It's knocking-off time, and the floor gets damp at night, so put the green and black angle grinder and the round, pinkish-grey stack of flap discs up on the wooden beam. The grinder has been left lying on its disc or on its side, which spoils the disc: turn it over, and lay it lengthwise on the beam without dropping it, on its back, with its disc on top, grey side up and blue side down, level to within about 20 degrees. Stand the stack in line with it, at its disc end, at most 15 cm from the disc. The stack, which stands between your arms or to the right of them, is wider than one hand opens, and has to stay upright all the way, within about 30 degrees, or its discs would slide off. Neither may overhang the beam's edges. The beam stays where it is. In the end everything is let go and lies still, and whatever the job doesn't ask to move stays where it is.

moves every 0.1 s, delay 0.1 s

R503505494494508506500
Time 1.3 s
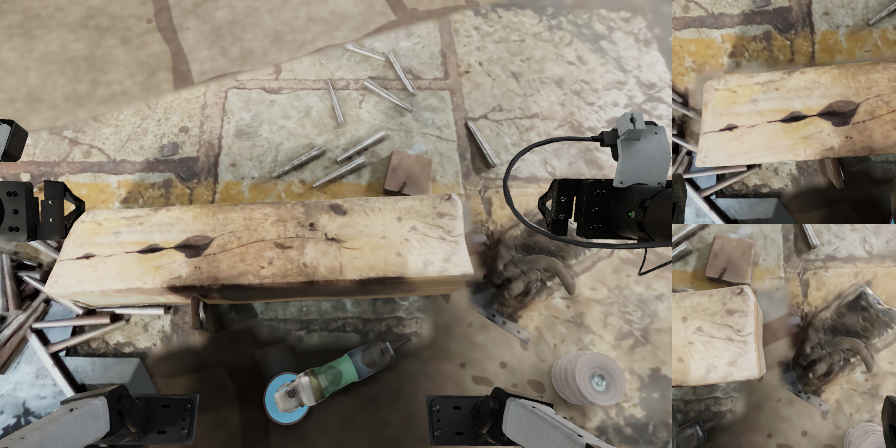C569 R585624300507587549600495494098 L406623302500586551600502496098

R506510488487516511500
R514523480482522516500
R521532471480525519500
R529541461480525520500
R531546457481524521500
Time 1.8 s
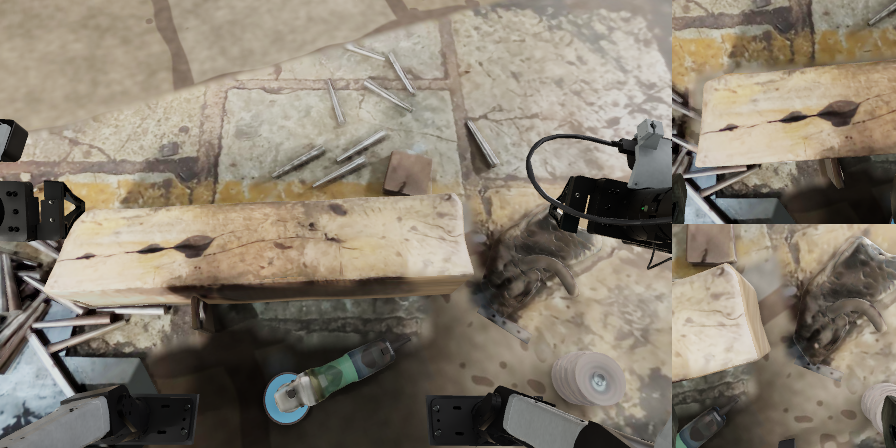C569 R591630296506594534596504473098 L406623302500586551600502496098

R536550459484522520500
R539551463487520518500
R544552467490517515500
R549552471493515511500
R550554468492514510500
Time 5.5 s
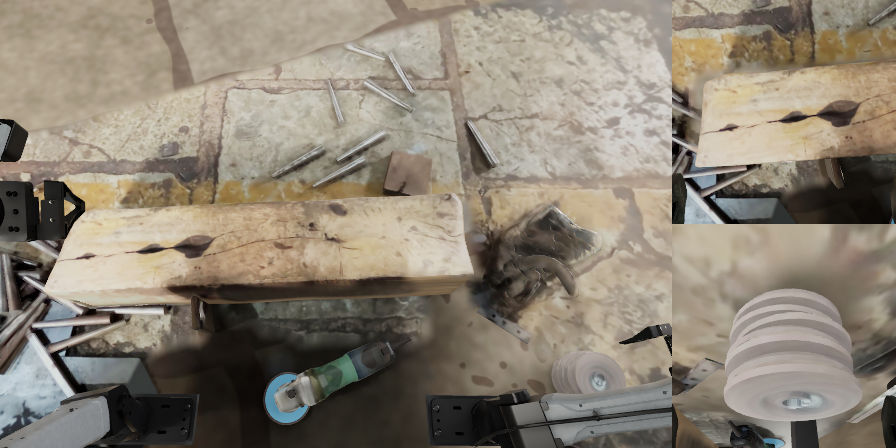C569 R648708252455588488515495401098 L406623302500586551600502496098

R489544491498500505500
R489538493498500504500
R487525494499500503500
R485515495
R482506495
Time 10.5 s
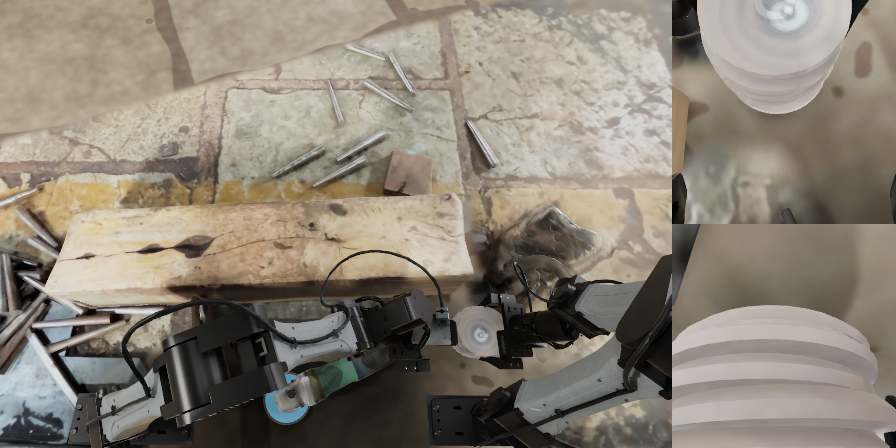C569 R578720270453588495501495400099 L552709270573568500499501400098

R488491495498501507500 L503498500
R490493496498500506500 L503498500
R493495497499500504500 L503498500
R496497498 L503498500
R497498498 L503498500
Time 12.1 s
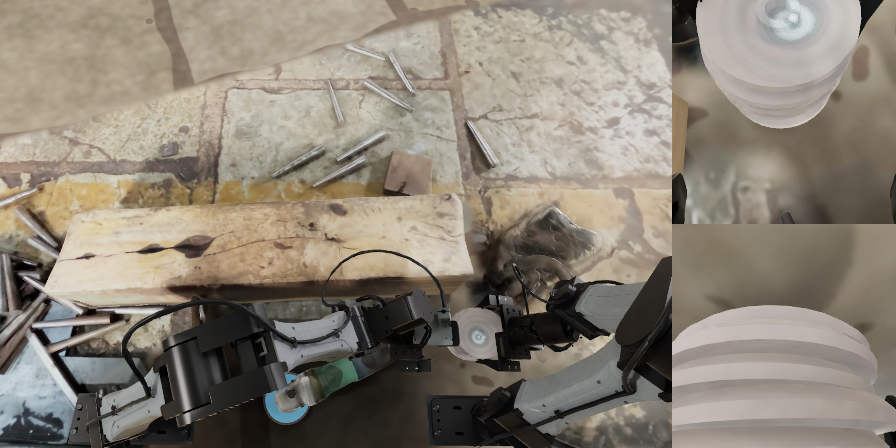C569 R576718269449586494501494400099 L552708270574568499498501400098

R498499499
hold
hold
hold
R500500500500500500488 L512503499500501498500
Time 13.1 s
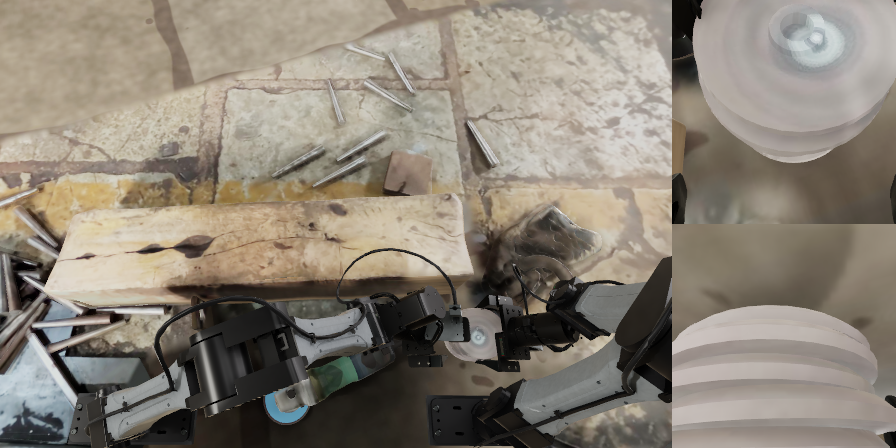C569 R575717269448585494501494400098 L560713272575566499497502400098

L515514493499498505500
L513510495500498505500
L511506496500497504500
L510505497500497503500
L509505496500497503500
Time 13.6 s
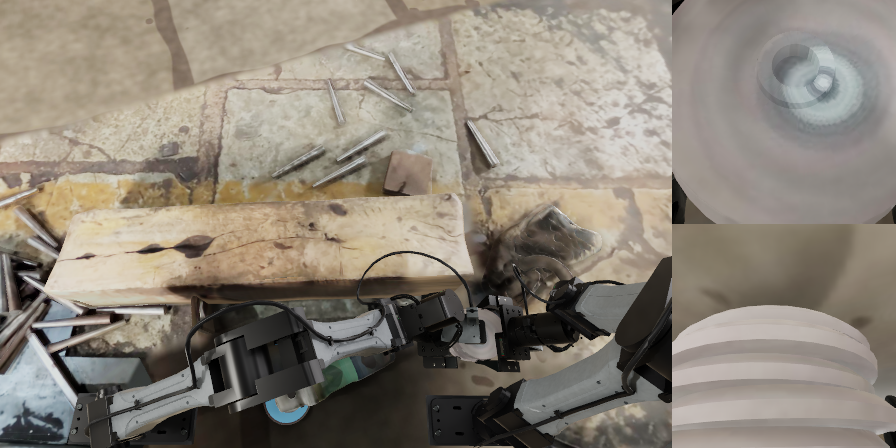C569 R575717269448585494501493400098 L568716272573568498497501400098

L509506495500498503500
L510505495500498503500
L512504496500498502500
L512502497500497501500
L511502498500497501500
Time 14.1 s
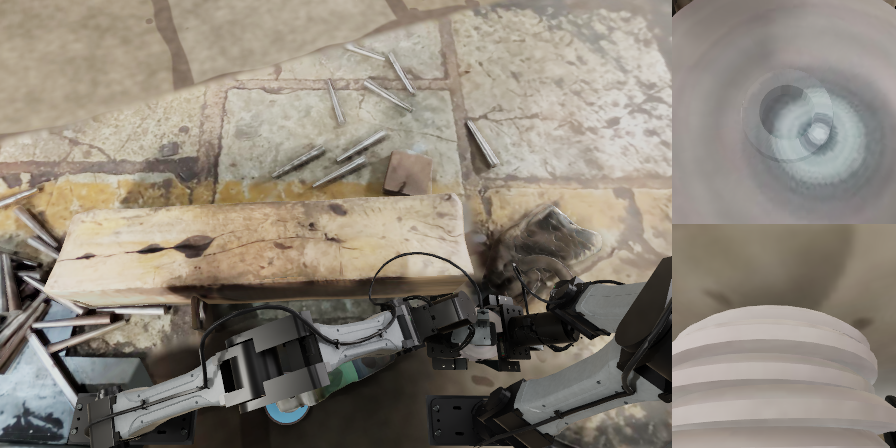C569 R575717269448585494501494400098 L572718271572569498496501400098

L507501499500497501488
R498500499 L505500499500497500488
R497500498 L503499499500497499489
R497500498 L503499499500497499489
R497499498 L503499499500497499489
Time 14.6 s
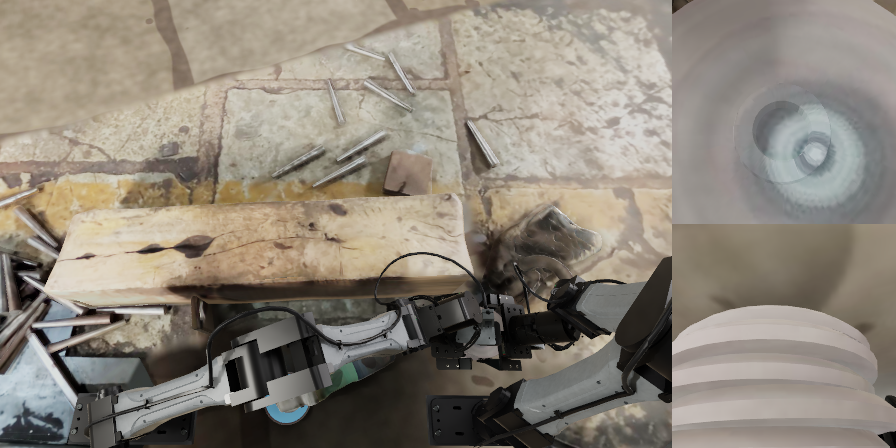C569 R576717269449586494501494400098 L574718271571570498496501400098

R497499498 L503499498
R497500498 L503499498
R497499498 L503499499
R497500498 L503499498
R497500498 L503499498
R497499498 L503499498
R497499498 L503499498
R497500498 L503499499
R497500498 L503499499
R497499498 L503499498
R497499498 L503499498
R497499498 L503499499
R497499498 L503499498
R493489493497500504490 L504487499500499498490
R489478489494500506490 L505474499500501497490
R487463489494500507490 L509454499501501494490
R484452489494501509490 L512436498501501493490
R480444488493501511490 L512422497501501491490
R477441488493501512490 L513413497502502490490
R475440490493502512490 L509412498501502490490
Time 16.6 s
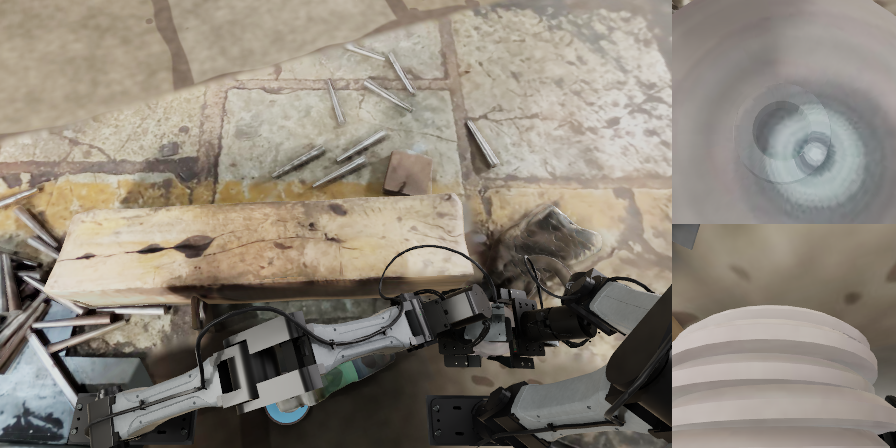C569 R578706270452588495500494400098 L576706272573568498496501400098

R475438493493502512490 L507412500501501491490
R473438499494503512490 L504411503502502491490
R472439505496503511490 L501412505502502491490
R468442514498504510490 L496413509503502490490
R466444521499505509490 L492415512503502490490
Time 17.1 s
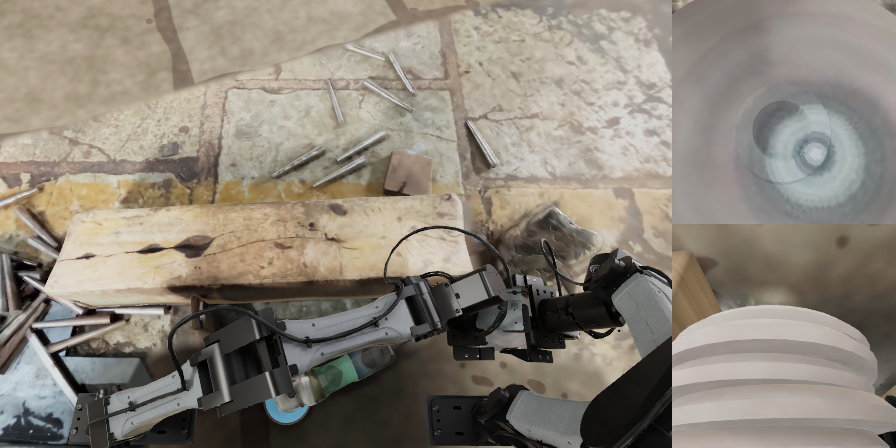C569 R576686273452588495499494400098 L574687274573568496495500400098

R462449530502505509490 L488419517503503489490
R461454539504506509490 L486423520504503488490
R458460546506505509490 L482430523504504488490
R455465552509504508490 L480435524504504487490
R452470557510503509490 L479443525504504487490
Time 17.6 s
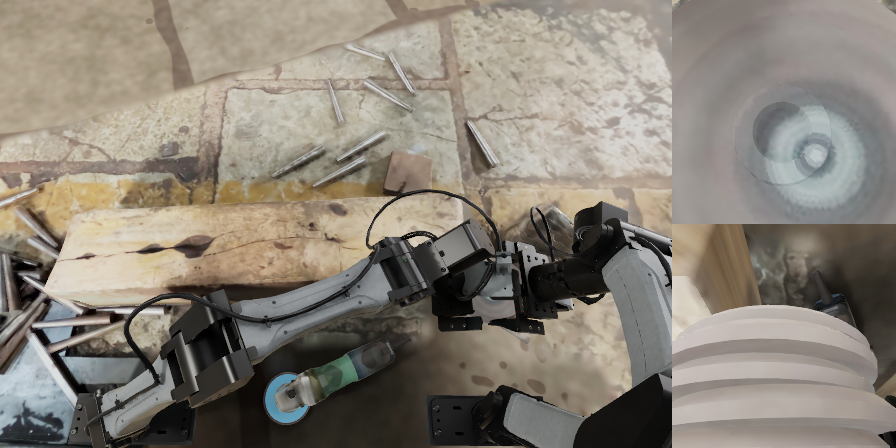C569 R566671284453588496499495400098 L564672285573569497494502400098

R451475561512502509490 L478450526504504487490
R450479566513501510490 L479456528504503487490
R448481569515501510490 L479461529504504486490
R447483570516500511490 L478465529504504487490
R445483572518499511490 L478468529504504487490
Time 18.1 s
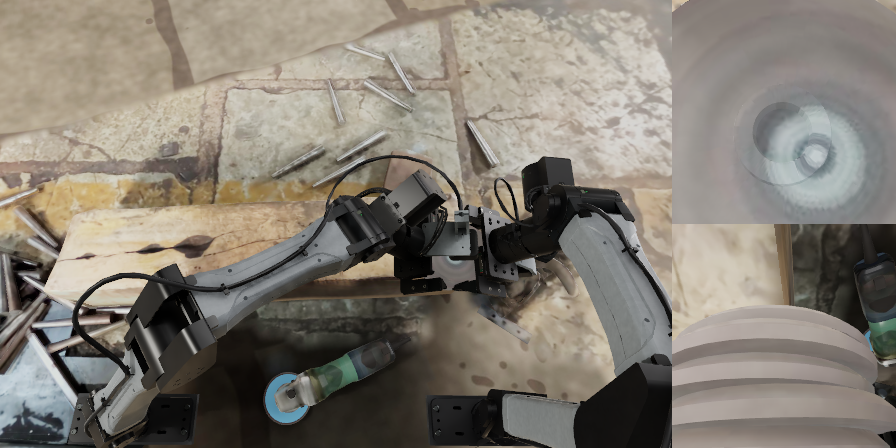C569 R551668298453588497498495400098 L548668299572569497493502400098

R444485573519498512490 L480471529505504487490
R443485575520498513490 L480474528505504487490
R443488575521497513490 L483479527505504486490
R443490575522497513490 L484483528505504486490
R447495570522496513490 L490489523505504486490
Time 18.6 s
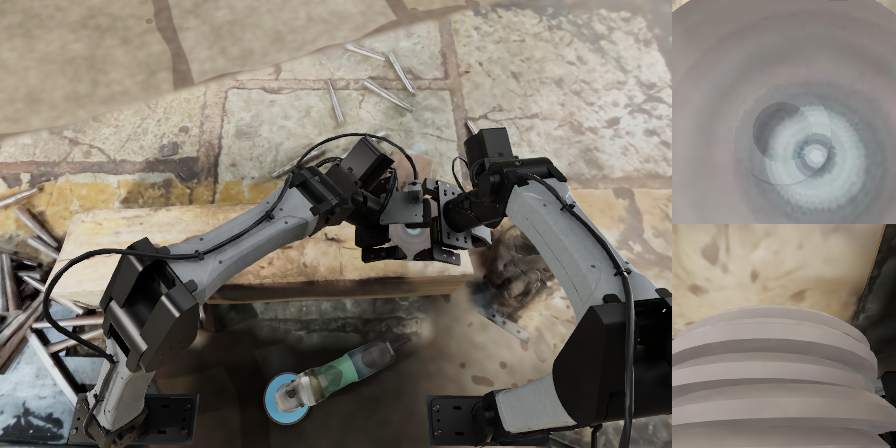C569 R535673312452588497499496400098 L533673314572570498494503400098

R451499565522496513490 L495493520505504486490
R461501555521496513490 L504495512504504486490
R468502547519497512490 L511496506502504486490
R476502540517497510490 L516495500501504487490
R480503534515498509490 L516495496500504488490
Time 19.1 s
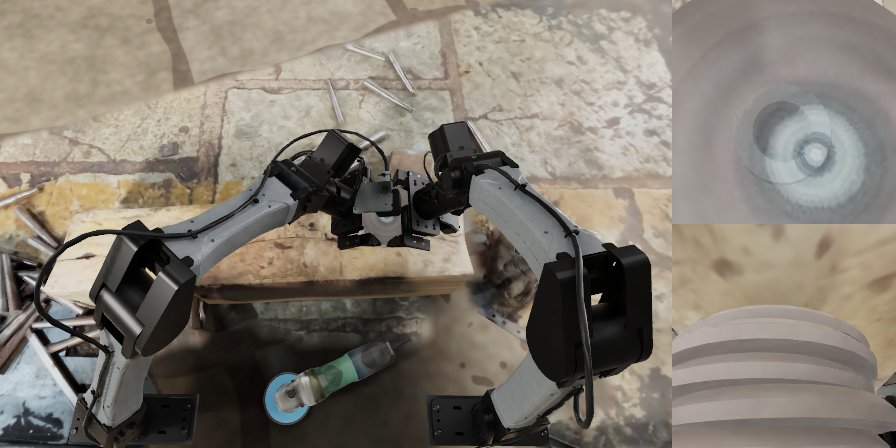C569 R527681320450587499501499400098 L524681322571570501496505400098

R485507528513499507490 L514498493498503490490
R489510523510499504490 L511500492497503492490
R492512518507500503490 L508502492496502494490
R495514513504500501490 L504504493496501497490
R498514508502500500490 L501505493496500498490
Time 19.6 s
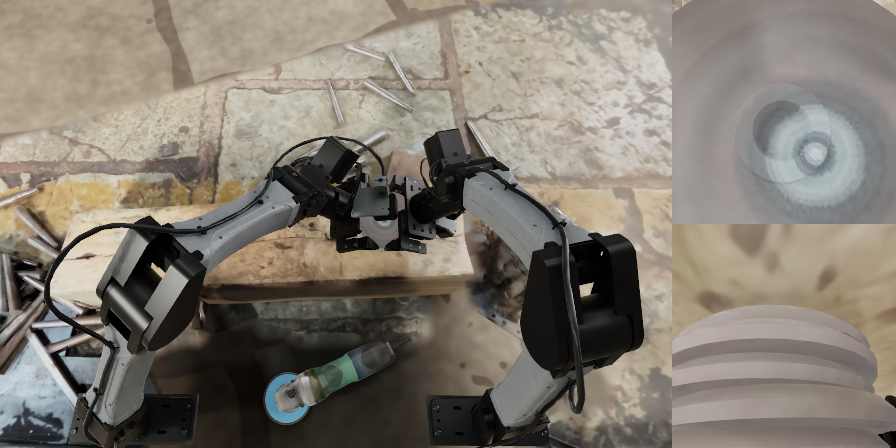C569 R526686320450587497500497400098 L524687321572570499496503400098

R500518502499500499490 L499510492496499500490
R499517499498500500490 L499509491496499500490
R497515496497500501490 L500509491496500500490
R497515496497500501490 L499509491496499501490
R497515497497499501490 L499509492496499501490
R497515497497499501490 L499509491496499501490
R497515497497500500490 L498509492496499501490
R497515497497500500490 L498509492496499501490
R497515497497500500490 L499509492496499501490
R497515497497500500490 L499509491496499501490
R498515497497500500490 L499509491496499501490
R498515497497500500490 L499509492496499501490
R498515497 L498509492496499501490
R498514497 L498509492496499501490
R498515497 L499509492496499501490
R498515497 L499509492496499501490
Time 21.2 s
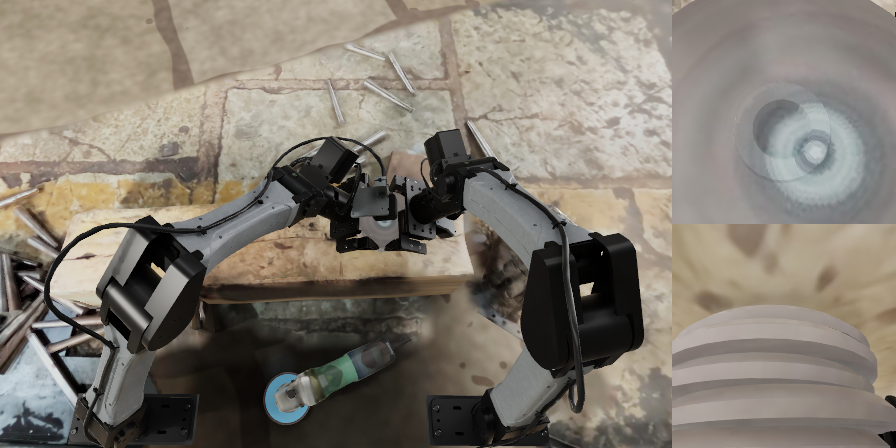C569 R526686319450586497500496400098 L524687321572569499495503400098

R499509498498500500514 L500506496498500500490
R499503499500500500500 L500503500500500500490
R501504499500500499500 L498505500499500501490
R504505499499501498500 L496508499499499502490
R514509498498502494500 L489515499497497506490
R524513497498503490500 L482523498496496510490
R538516496497505485500 L475528498494495513490
R550519493495506480500 L469534497493494516490
R559519493495506479500 L470533497493494515490
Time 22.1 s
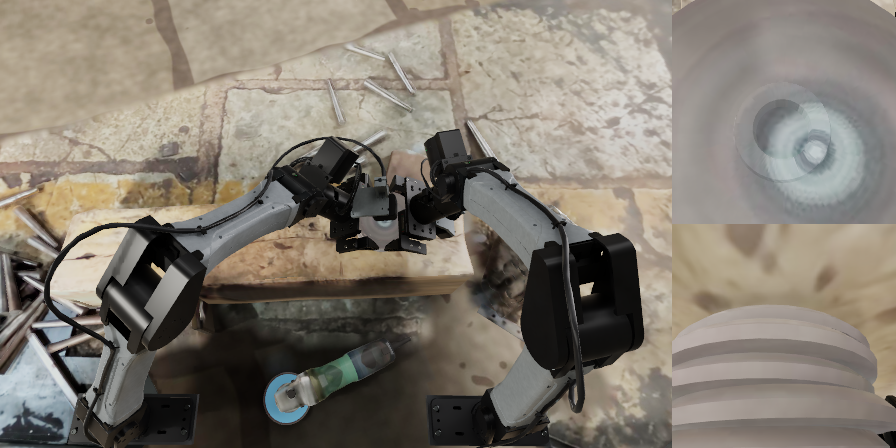C569 R526686319450586497500496400099 L524687321572569499495503400098

R569519492495506477500 L470533497493494515490
R571516493496505480500 L475528498494495512490
R563509496499503485500 L480523499496496510490
R532494505505496497500 L487517499498498507490
R513484513510492504500 L495510499500499503490
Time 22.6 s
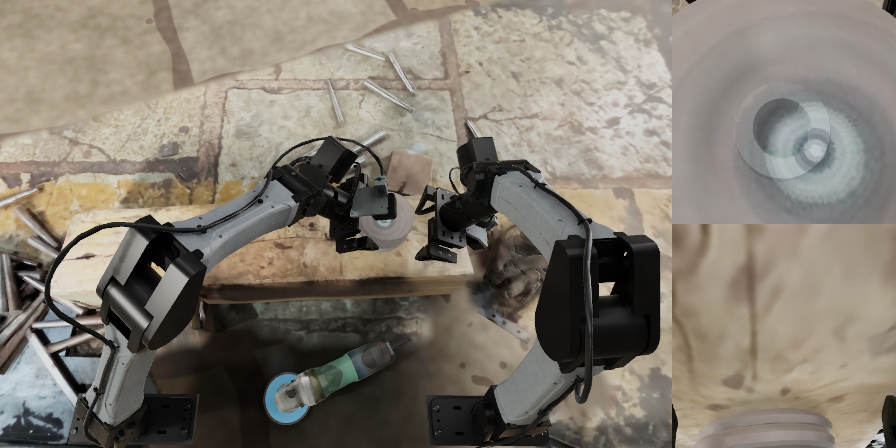C569 R543691315459591491492486401099 L524687321572569498496501400098

R505478516512492508500 L499505499501500501490
R503473520513494510500 L503502499502501499490
R503476522513495506500 L503502499
R504481522513496503500 L502502499
R506486521512497499500 L502502499
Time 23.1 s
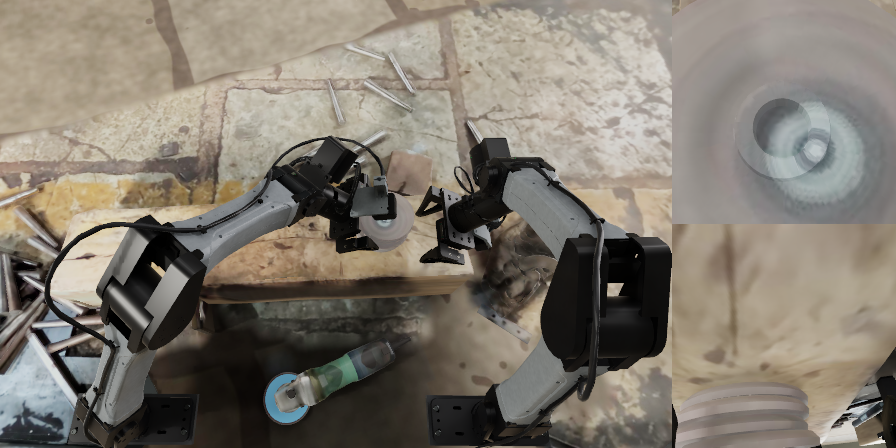C569 R543686313449585488499485401099 L524687321572569498496501400098

R507489522512498498500 L502502499
R509489523512499497500 L502502499
R509490524512499497500 L502502499
R510490523512499496500 L502502500
R510491523512499496500 L501502500
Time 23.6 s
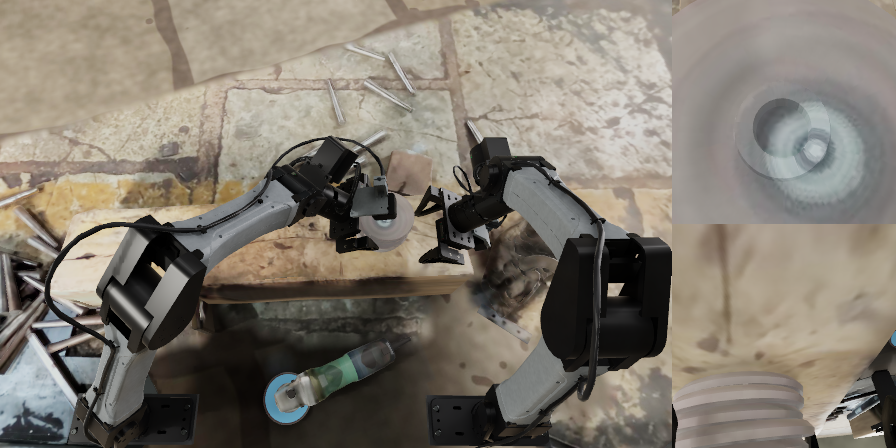C569 R542685313447584487501485401099 L524687321572569498496501400098

R510491523512499496500 L501502501
R510491523512499496500 L501502501
R510491524513499496500 L501502501
R510491524513499496500 L501502501
R510491524513499496500 L501502501
R500500500500500500500 L500500500500500500490
hold
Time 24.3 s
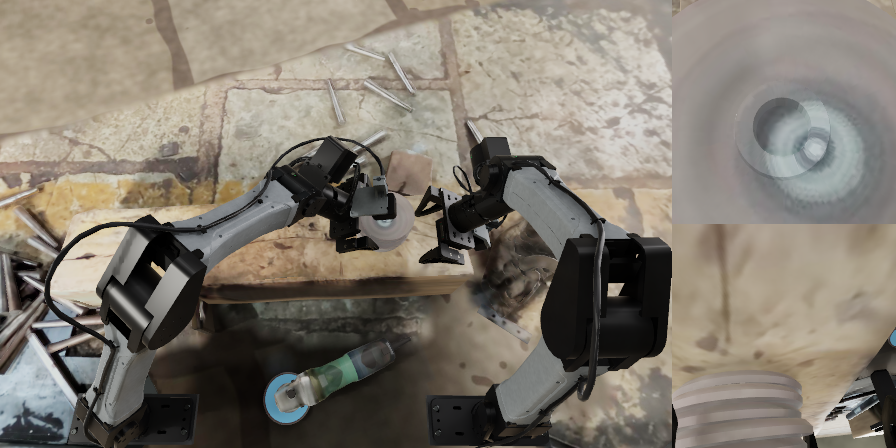C569 R542685313447584486501484401099 L524687321573569498496501400098

hold
R504500508504500498500
R506500512506500497500
R505501512506500497500
R505501512506500497500
R505501512506500497500
R506501512506500497500
R506501513506500497500
R505501512506500497500
R505500512506499497500
R505501512506499497500
R505500512506499497500 L500500500500500500514
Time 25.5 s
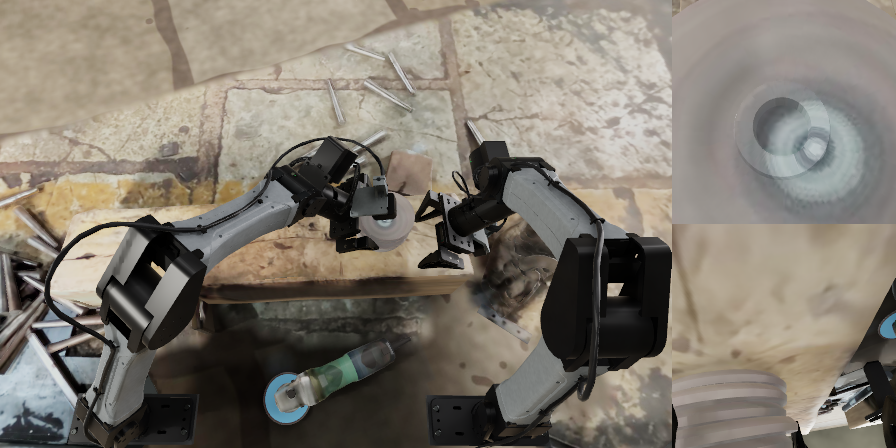C569 R541685310445582483501480402099 L524687321573569498496501400098

R504500511506499497500
R504500511506499497500
R505500512506499497500
R505501512506500497500
R505501512506500497500
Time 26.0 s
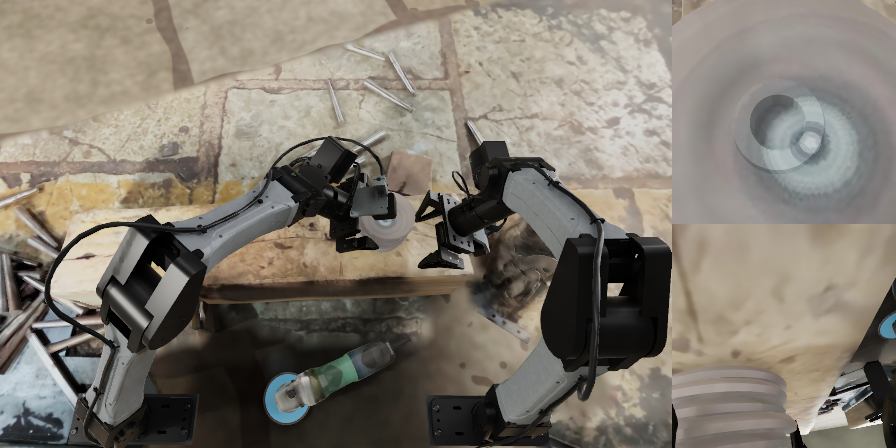C569 R541685310445582483501480402099 L524687322573569498496502400098

R505500512506499497500
R509482509505500498500 L486496501500501498500
R514464506505500499500 L472492502501501497500
R512455486503499499500 L451490502500494501500
R511450466503499498500 L435480504499487504500
R505464458507489493500 L427461500498479506500
R502483461510480487500 L423451495497474508500
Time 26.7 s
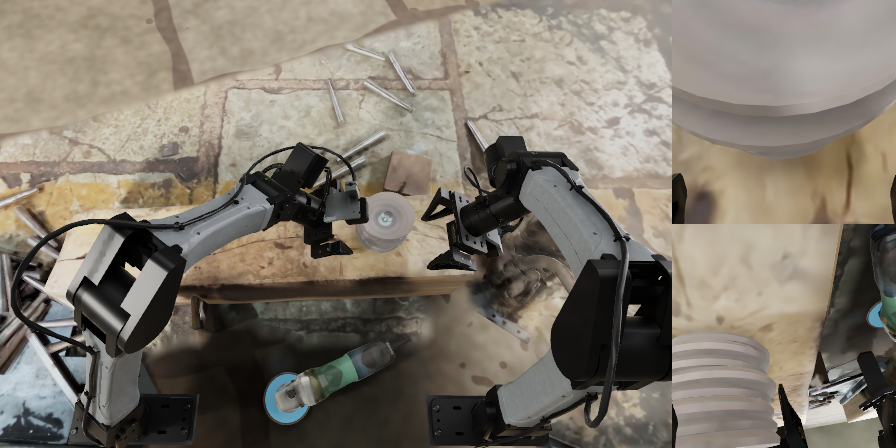C569 R544674305445582483500480402099 L508690320569572501503499400098

R501500471513473483500 L421450488495471509500
R500508478516469482500 L419453485493470510500
R502508482518468482500 L419458484492469509500
R503506488521467483500 L418460483492468509500
R502506493523467484500 L419459481492467508500
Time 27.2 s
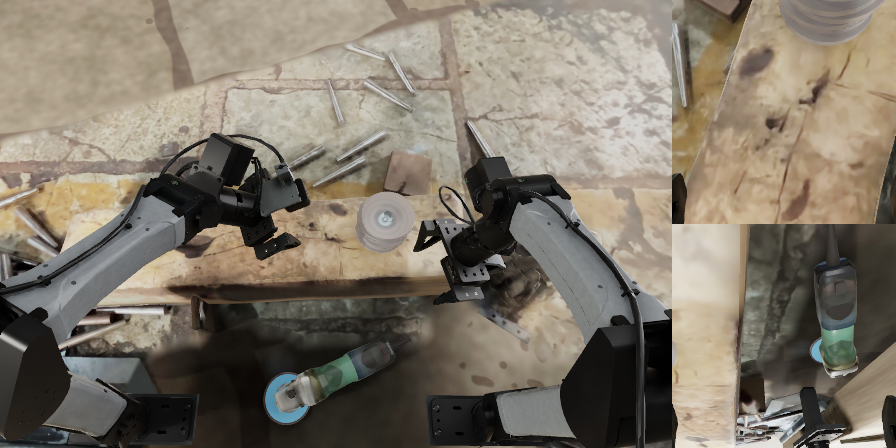C569 R541674288462589476529486405099 L479671317559578522535500406098

R501506496524467485500 L420458480492467507500
R500507497523467486500 L421454480493466506500
R499506499523467487500 L421453479493465505500
R498506499522466488500 L424452478493465505500
R498506499521466488500 L427450478494465504500
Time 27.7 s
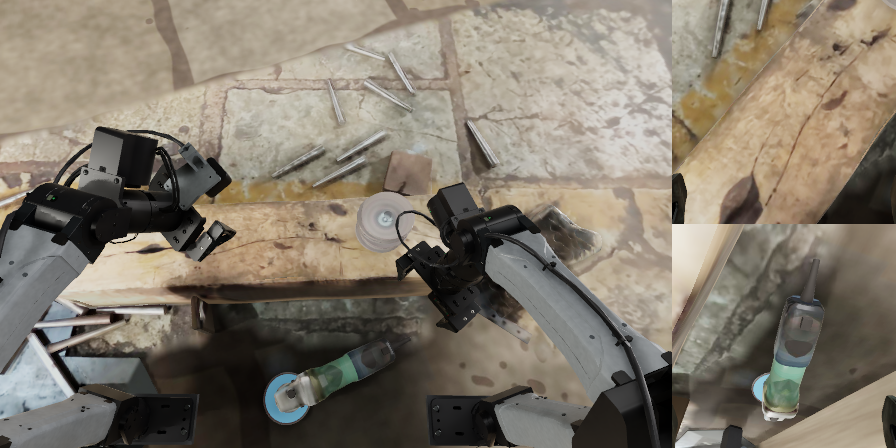C569 R539678277483596480564495423099 L450653313541582540569500428098

R497506498521466489500 L430454475494464504500
R496506499520467490500 L431459473493464504500
R495506500520467491495 L435463473492464504500
R494505501520467492495 L437464473493464504500
R493505502520467492500 L444468474493468502500
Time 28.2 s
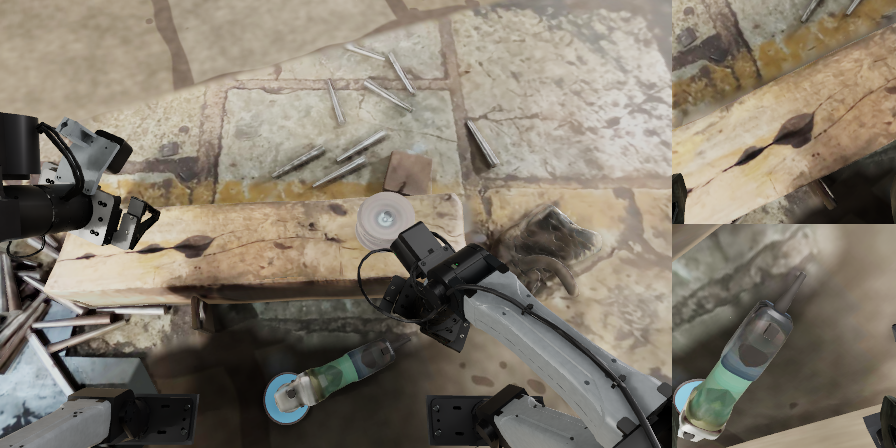C569 R538683267499599488590495457096 L424635309517584551593503463098

R492504502520466493500 L449473475493472501500
R490504504520467494500 L460480478493478500500
R489504504520467495500 L470486481494483500500
R488503504520467496495 L484493483495489499500
R486503505520467497495 L492496486496493499500
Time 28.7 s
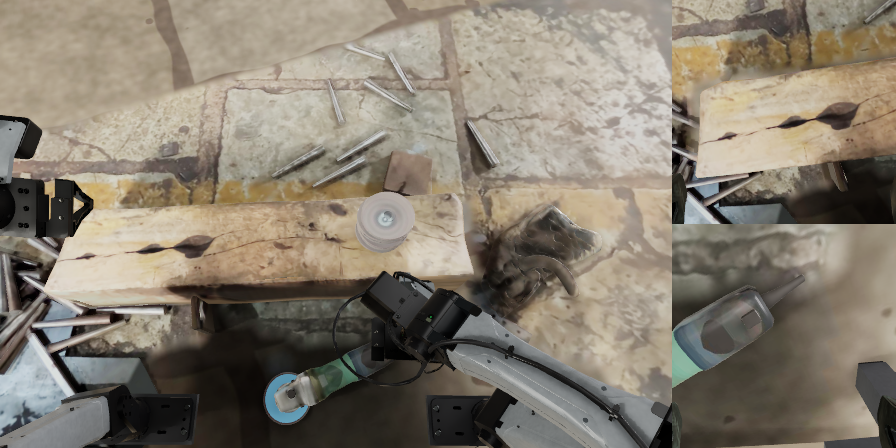C569 R537688258510599501599490498093 L407624304501586551600504491098

R485503505520467498500 L497498488497495499500
R483503505519467499500 L497497491498496500500
R482503505519467500500 L497496492499496500500
R480502505519467501500 L497496492499496500500
R478502505520467502500 L497496493500496500500
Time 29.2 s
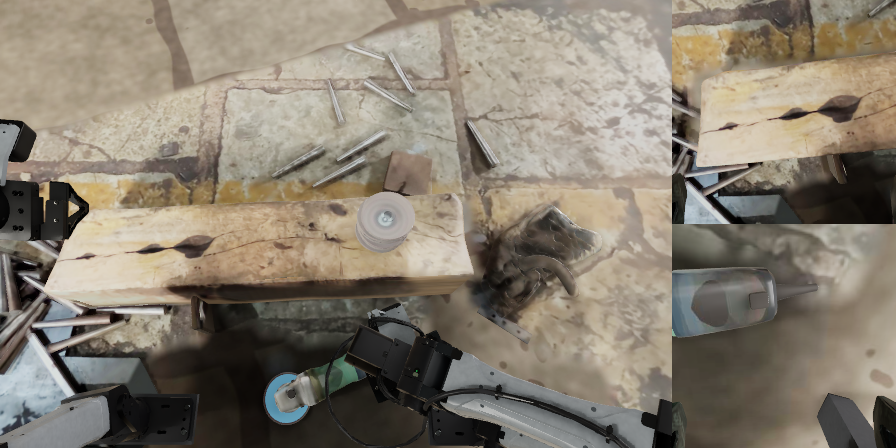C569 R537693252512598517590482539090 L406625303501587549600503493098

R476501504520467503500 L498496493500496499500
R475502504520468503500 L498495493500496499500
R474501503520468504500 L498495493500496500500
R473502503520468504500 L497496493500496500500
R473504502519468504500 L497495493500496500500
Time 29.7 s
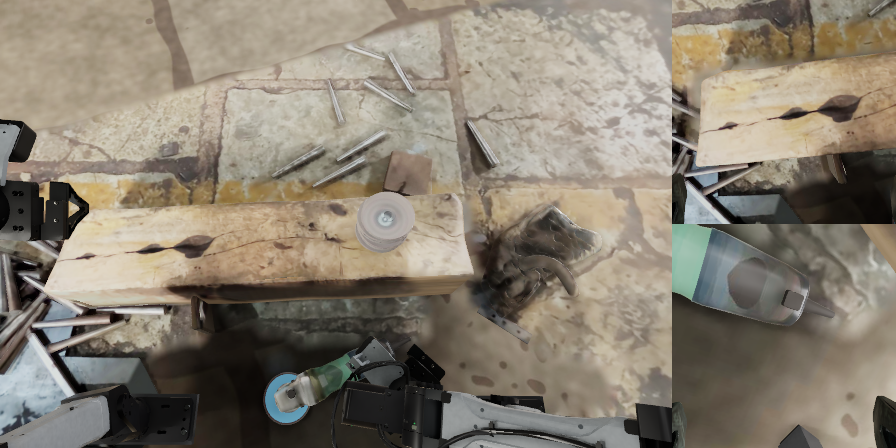C569 R535697247505594532565472571090 L406625303501587549600503493098

R471504502520468504500 L498496493500496500500
R471505501520469504500 L497496493500496500500
R469504501520469506500 L498496493500496500500
R467503501521469507500 L498495493500496499500
R465502501522469508500 L498496493500496499500
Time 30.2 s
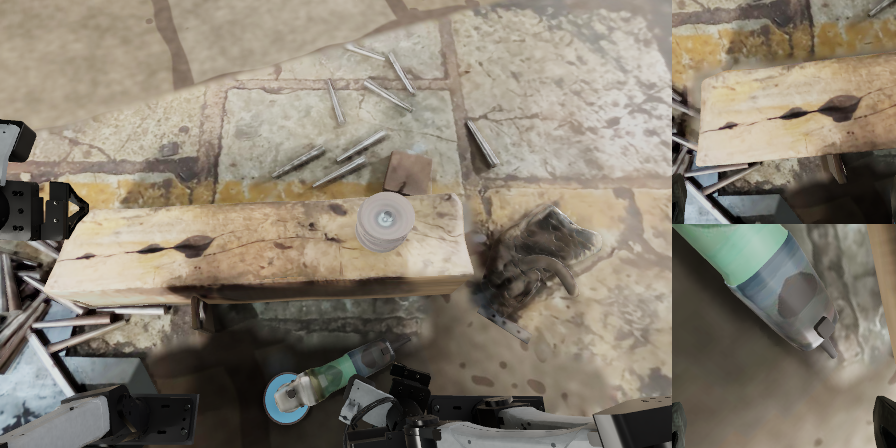C569 R533703244493589545529458586090 L406625303501587549600503493098

R463502500522470509500 L498495493500496500500
R463501502523471510500 L497495493500496500500
R462501503524472511500 L497496493500496500500
R461500506526473512500 L498495493500496500500
R460498508528475512500 L498496493500496500500
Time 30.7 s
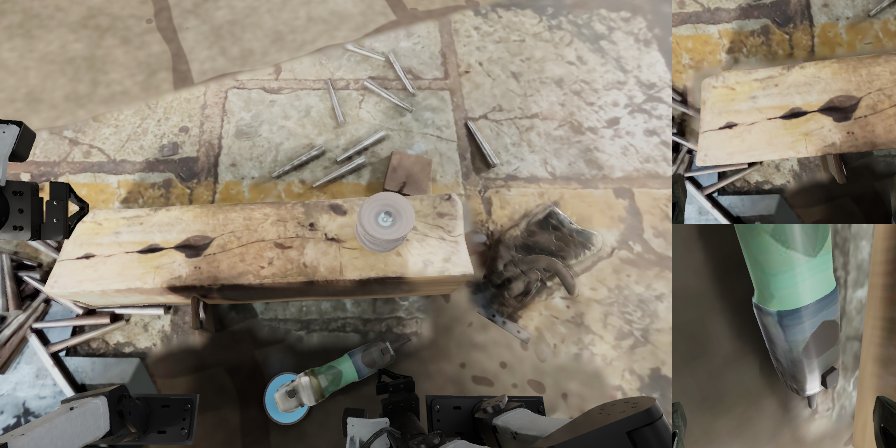C569 R530710244475579556493440580090 L406625302501587549600503493098

R462491507521483514500 L498495493500496500500
R464485504514490515500 L498495493500497499500
R468481501507496516500 L499494496502498499500
R475483500505499512500 L501493498503499499500
R480485501504500510500 L501493498503498499500
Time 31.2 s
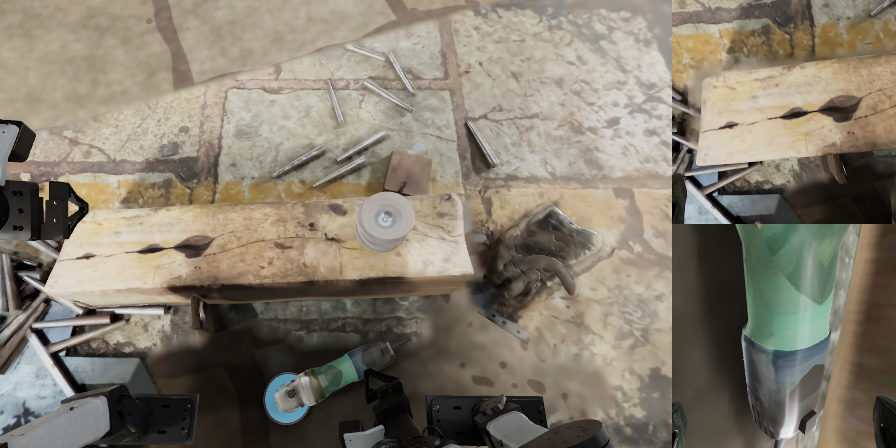C569 R525712246462569562480429567090 L406625303500587549600503494098

R481486501504500510500 L500494498503498499500
R480486501504500510500 L501494497503498499500
R480486501504500510500 L500495496
R480485501504500510500 L501495495
R480485501504500510500 L501495494
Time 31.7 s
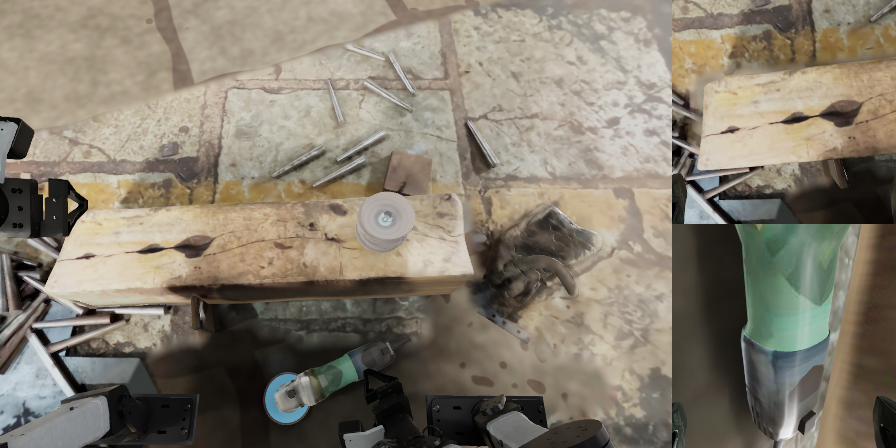C569 R525712246462569562480428567090 L406624304500586550600504494098

R480486501504500510500 L501496494
R480486501504500510500 L501496494
R480486501504500510500 L501496494
R480486501504500510500 L501496494
R480486501504500510500 L501496494
R482487501503500510500 L501496494
R486489501502500508500 L501497494
R492493500501501505500 L501499496
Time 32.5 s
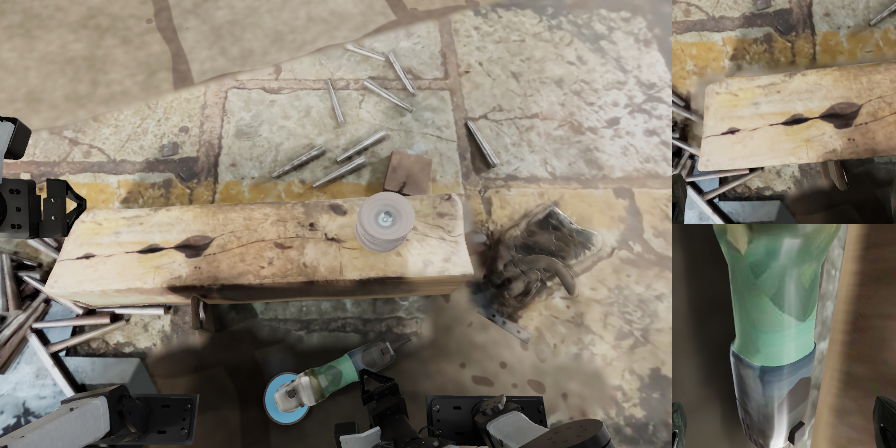C569 R522710246458565563483426565090 L406623303500586552600504494098

R496496500501501503500 L500501497
R497497501 L500503498
R498498501 L500503498
R498498501 L500503498
R498498501 L500503498
R499498501 L500503498
R499498500 L500503498
R499498500 L500502499
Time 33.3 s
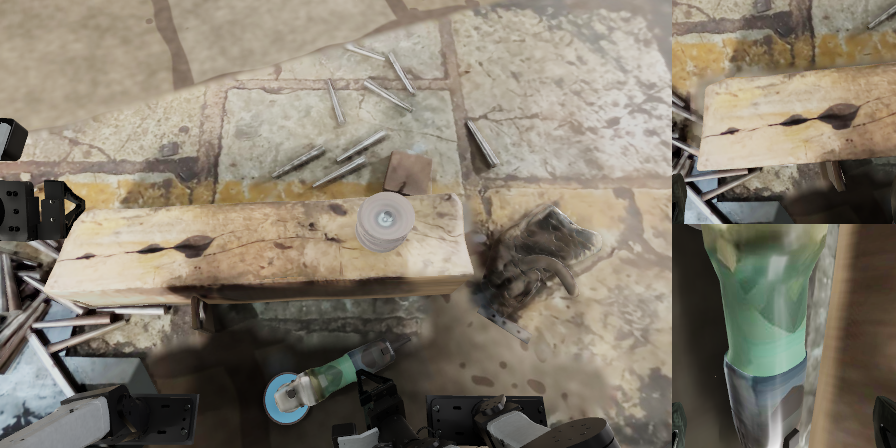C569 R520709246457564564484425565090 L406623302500585552600503495098

R498498501
R498498500
R498498500
R498498500
R484501497497501505500
R469504493495501508500
R465509495494501508500
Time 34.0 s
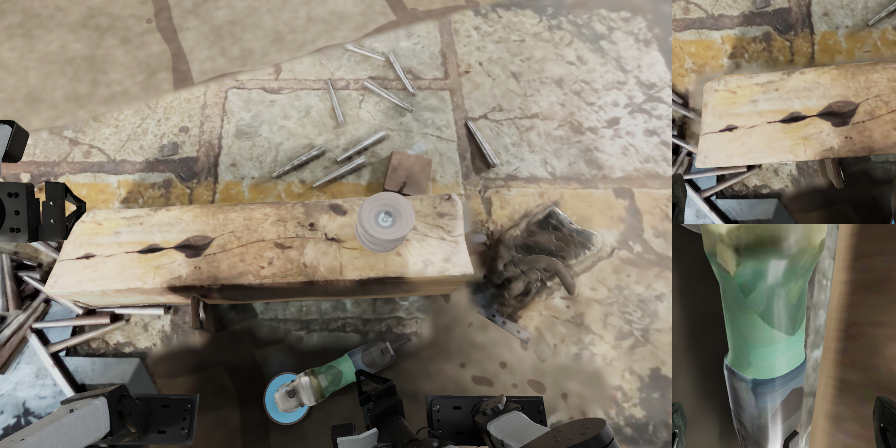C569 R519709245456564563485425565090 L406623302500586552600503495098

R468513498493500507500
R477514501494500505500
R481513501495499503500
R485509498496498503500
R489505497496498503500
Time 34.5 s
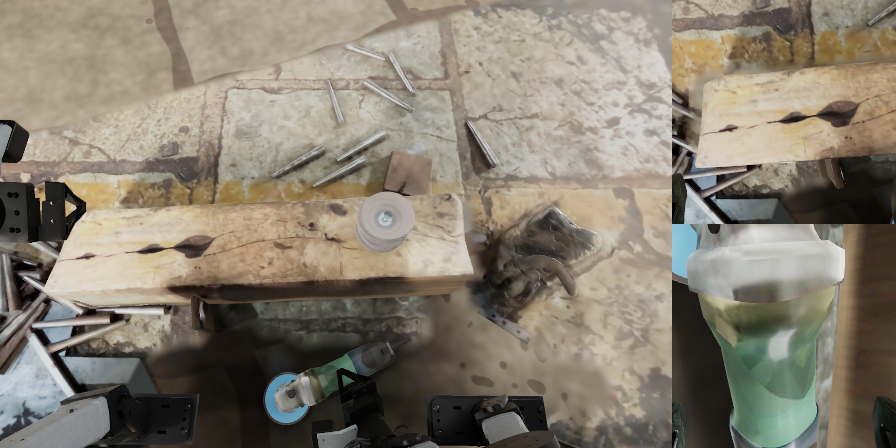C569 R510713246454563562490427567090 L406623302500586552600503495098

R499504498497499500500
R507505501499500497500
R508505502499500497500
R508505501499500497500
R507505501499500497500
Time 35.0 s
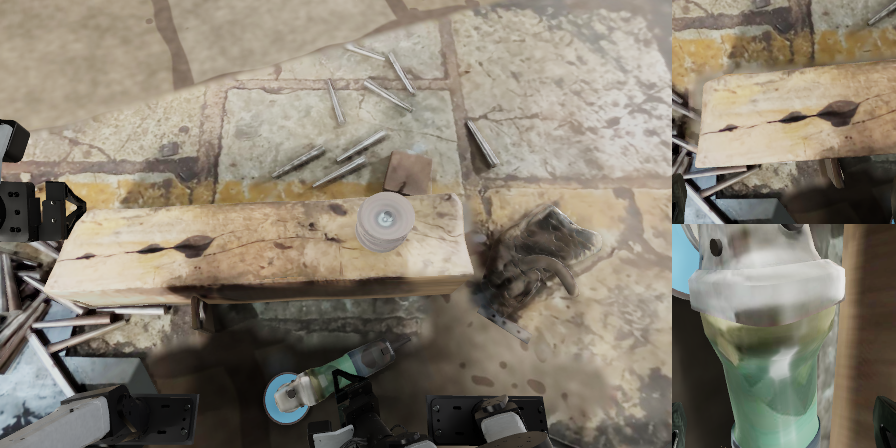C569 R509713245452563561490427568090 L406623302500586551600503495098

R506505501
R506505501
R506505501
R506505501
R506505501
R506505501
R506505501
R505504501
R505504501
R505504501
R505504500
R505504500
R501513506497499499500
R496521511496499500500
R490523513496499500500
R483518510497497503500
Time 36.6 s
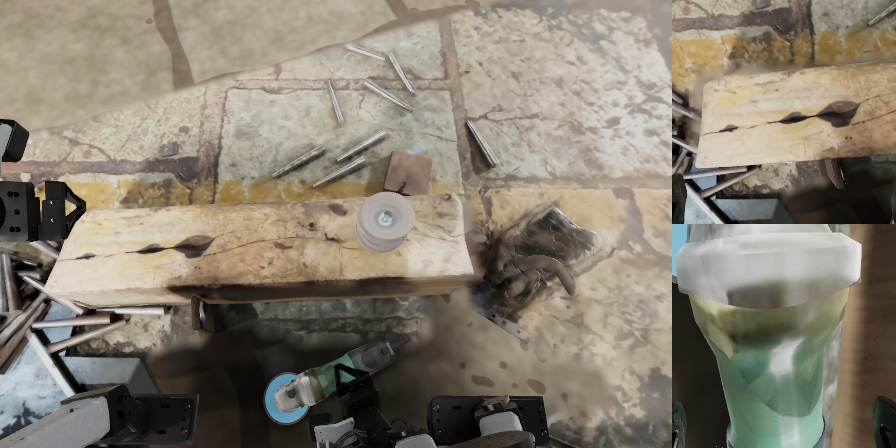C569 R510717249456565562489427568090 L406623302500586551600503495098

R478510504497496505500
R478507503497496506500
R482506501497497505500
R487506501497498504500
R491504499498498503500
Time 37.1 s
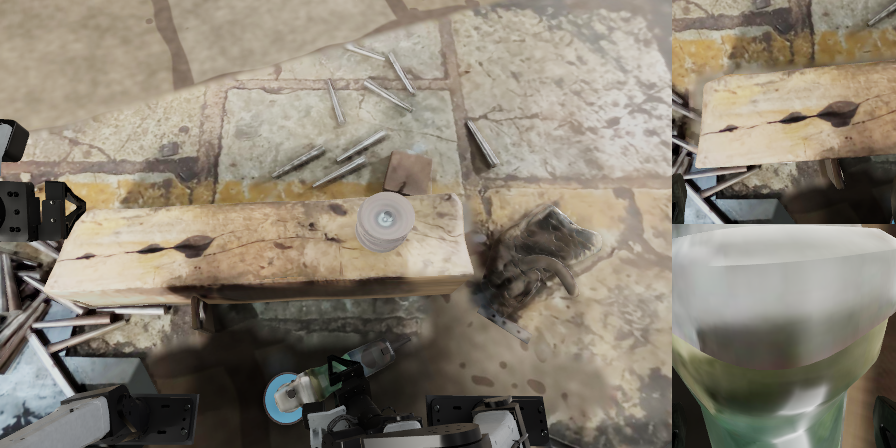C569 R506722252454565561489428568090 L406623302500586551600503495098

R493503498498498502500
R500503499499499500500
R506504500499500498500
R506504500499500498460
R506504500499500498460
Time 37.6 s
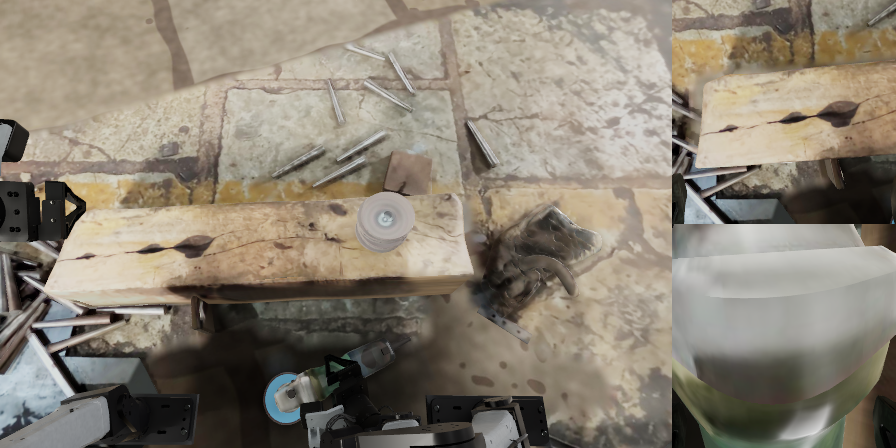C569 R505722252453564560489428568081 L406623302500586551600503495098

R505504500499500498460
R505503501500501499460
R505503501500501498460
R505503501500501498460
R505503501
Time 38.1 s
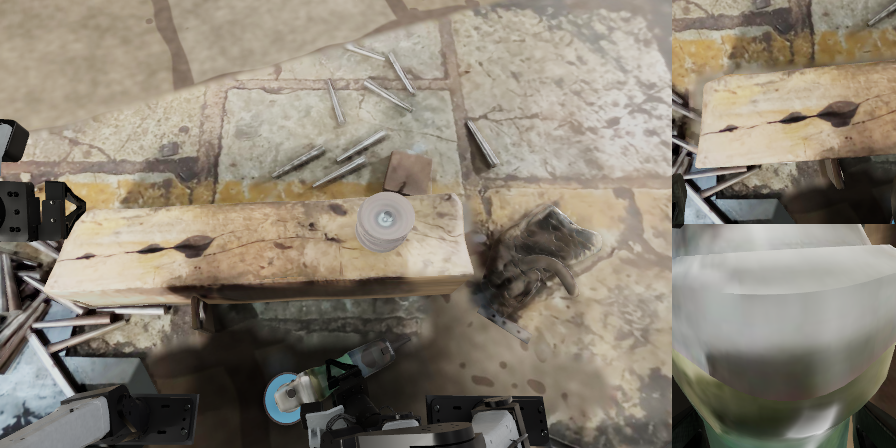C569 R505722252453565560488428568070 L406623302500586551600503495098

R505503501
R505503501
R505503501
R505502501
R504502501
R504502501
R504502501
R504502501
R504502501
R504502501
R504502501
R504502501
R504502501
R504502501
R498493506503503503490
R493483511507505508490
R485462515510508515490
R478442519512511521490
R472428520506515528490
R460415520500517536490
R448413518492519544490
R442417514486517547490
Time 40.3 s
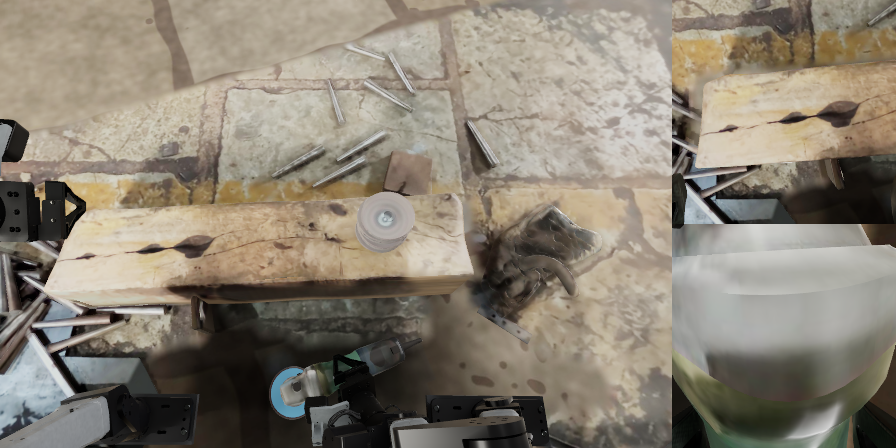C569 R508716254458567561494431572070 L406623302500586551600503495098

R441425510482515545490
R442429508480512543490
R440429507479511543490
R435425508479510545490
R429421508480509547490
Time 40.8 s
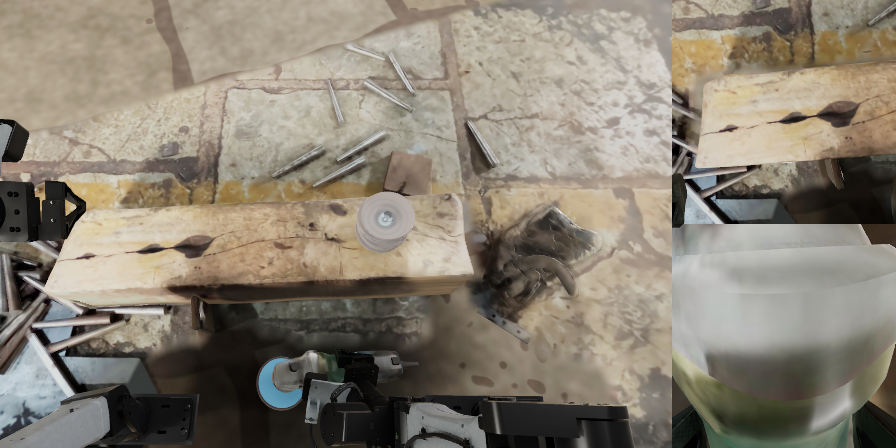C569 R508710254459577549520455587070 L406623302500586551600503495098

R423418509480508550490
R421416510481507551490
R420414511481505552490
R420413511482504552490
R420412512483503552490
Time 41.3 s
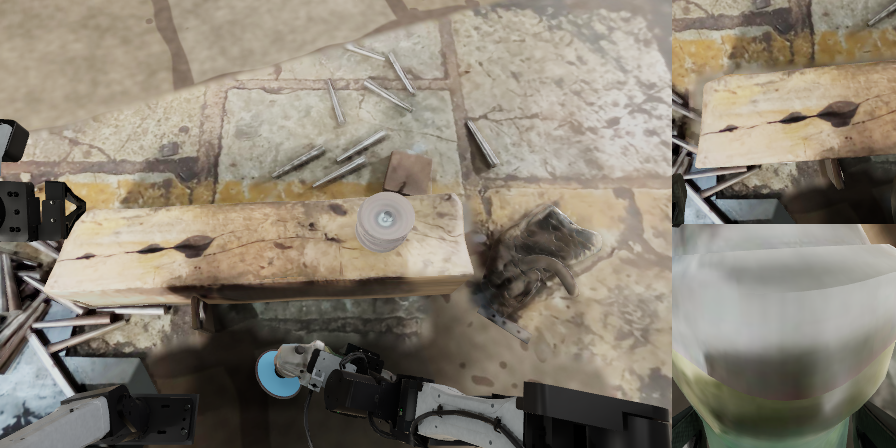C569 R507710252457585529541490591070 L406623302500586551600503495098

R420413512484502553490
R421412512484501553490
R422414513485500554490
R423416513485499554490
R427420512486497553490
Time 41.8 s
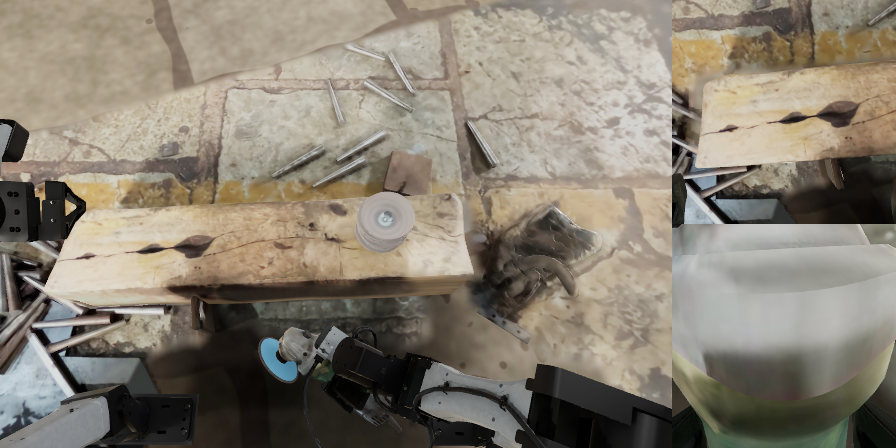C569 R505709251450586511557523579070 L406623302500586551600503495098

R432425509486496552490
R438428507486495551490
R441429506485494551490
R443428506487493551490
R443427507489492552490
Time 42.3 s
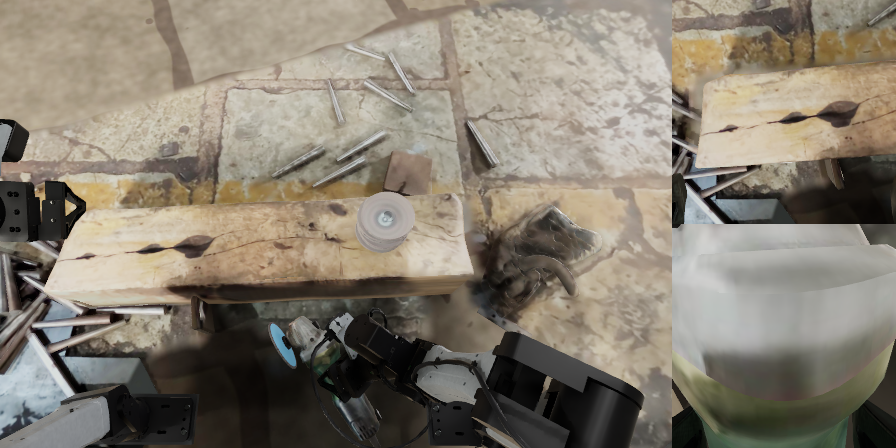C569 R505712250441581495567552553070 L406623302500586551600503495098

R444431508494490552490
R447436509497489551490
R449445508504487547490
R452454507508486543490
R454456505511485540490
